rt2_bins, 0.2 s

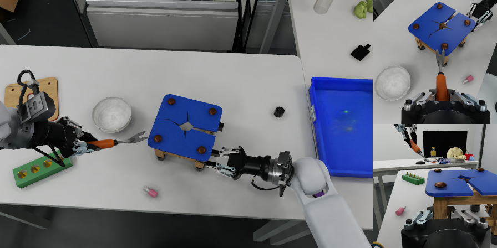R 476 -5 86, 19 95 -24, 98 -20 0, 24. L 443 255 207, 23 -39 -89, -88 -48 -2, 21. Camera 167 14 896, 45 3 -89, 7 -100 0

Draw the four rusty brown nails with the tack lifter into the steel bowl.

0 128 128 128 128 128 128 255 128 125 124 129 128 128 255
